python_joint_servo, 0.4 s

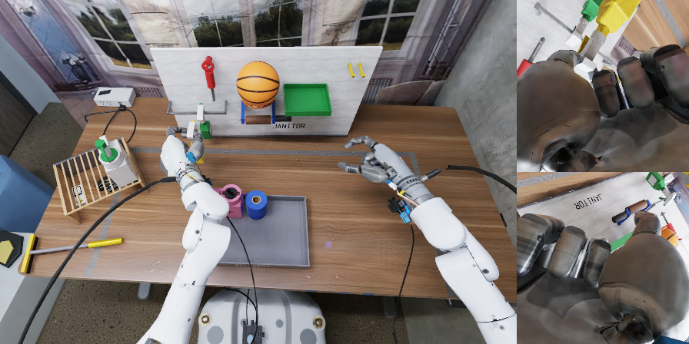R joints -65 -50 1 -116 8 -11 10, 581 -216 231, 33 75 -58, -91 41 0, 52, tips -62 -129 236, -59 -193 238, -27 -138 139, -6 -140 136, 14 -147 129. L joints 48 0 21 -110 27 56 32, 667 206 225, 84 -20 -50, 21 98 -3, 15, tips -57 144 234, -58 171 237, -27 136 142, -7 138 139, 12 145 130. Camera 152 3 853, 52 1 -85, 2 -100 -1
right.servo_j([-1.141, -0.867, 0.013, -2.019, 0.145, -0.198, 0.166])
right.gripper.move(0.052)
right.move_thumb(-0.062, -0.129, 0.236)
right.move_index(-0.059, -0.193, 0.238)
right.move_middle(-0.027, -0.138, 0.139)
right.move_ring(-0.006, -0.140, 0.136)
right.move_little(0.014, -0.147, 0.129)
left.servo_j([0.840, -0.005, 0.363, -1.927, 0.475, 0.983, 0.560])
left.gripper.move(0.015)
left.move_thumb(-0.057, 0.144, 0.234)
left.move_index(-0.058, 0.171, 0.237)
left.move_middle(-0.027, 0.136, 0.142)
left.move_ring(-0.007, 0.138, 0.139)
left.move_little(0.012, 0.145, 0.130)

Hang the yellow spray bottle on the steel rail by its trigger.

right.gripper.move(0.051)
left.servo_j([0.754, -0.014, 0.291, -1.842, 0.450, 1.003, 0.593])
left.gripper.move(0.000)
left.move_thumb(-0.057, 0.144, 0.235)
left.move_index(-0.058, 0.170, 0.236)
